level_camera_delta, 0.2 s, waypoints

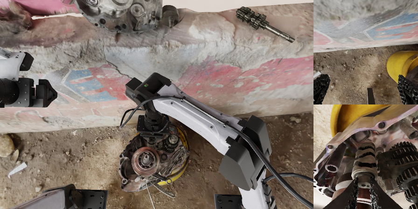R -28 586 152, -10 94 -32, 99 9 -6, 18. L -337 393 228, 2 90 44, 100 -1 -3, 94. Camera 705, -2 90 44, 100 2 0

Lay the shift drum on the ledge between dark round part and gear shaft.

R506462498505500505482 L500500500
